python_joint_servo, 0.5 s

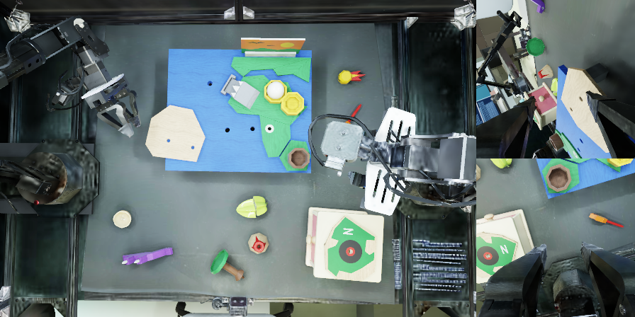R joints -8 -25 12 0 90 9, 29 -208 290, 3 20 -98, 96 -27 -2, 33. L joints 62 6 32 -43 97 -120, 114 235 150, -81 -34 -48, 50 4 -87, 49. Camera 6 -14 861, 5 2 -100, 0 -100 -2
right.servo_j([-0.136, -0.442, 0.217, 0.008, 1.568, 0.153])
right.gripper.move(0.033)
left.servo_j([1.075, 0.109, 0.551, -0.752, 1.695, -2.090])
left.gripper.move(0.049)

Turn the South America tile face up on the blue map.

right.gripper.move(0.034)
left.servo_j([1.314, 0.191, 0.720, -0.958, 1.718, -1.970])
left.gripper.move(0.050)
